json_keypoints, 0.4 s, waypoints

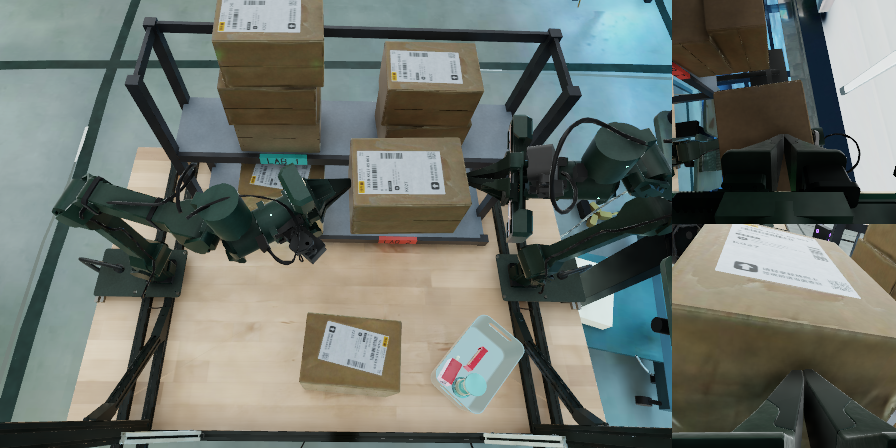R 5 -173 489, 14 96 -23, 97 -9 24, 0. L -4 19 482, 46 -88 13, -15 6 99, 0. Camera -331 45 1028, 43 -2 -90, 0 -100 3
{"right": {"points": [-12.3, -288.3, 516.9, -4.8, -172.0, 486.5, 14.5, -173.7, 491.2]}, "left": {"points": [-58.8, 124.4, 466.6, -5.8, 19.3, 491.9, -2.7, 18.0, 472.2]}}

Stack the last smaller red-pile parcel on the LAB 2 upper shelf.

{"right": {"points": [9.0, -291.8, 535.4, 14.8, -175.5, 504.8, 34.2, -176.9, 509.7]}, "left": {"points": [-39.7, 114.1, 481.3, 12.8, 9.3, 508.9, 16.1, 7.7, 489.3]}}
